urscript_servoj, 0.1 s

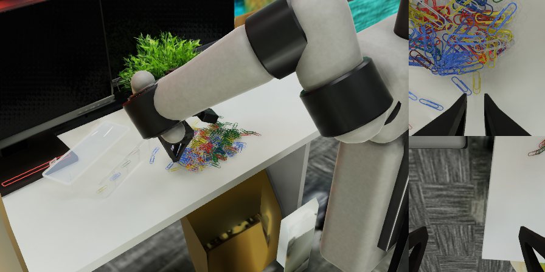R joints -86 87 -90 -128 5 29 -66, 296 -277 230, -4 1 -100, 100 0 -4, 89. L joints -51 21 -71 -83 -22 36 -68, 465 32 42, -2 0 -100, -95 31 1, 17. Camera -270 646 773, 59 -57 -58, -70 -72 0
servoj([-1.4934, 1.5177, -1.5709, -2.2330, 0.0899, 0.5086, -1.1536]) # right
rq_move(2) # right
servoj([-0.8818, 0.3590, -1.2308, -1.4529, -0.3765, 0.6204, -1.1928]) # left
rq_move(207) # left

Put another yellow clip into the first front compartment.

servoj([-0.8720, 0.3517, -1.2317, -1.4423, -0.3850, 0.6179, -1.1865]) # left
rq_move(203) # left
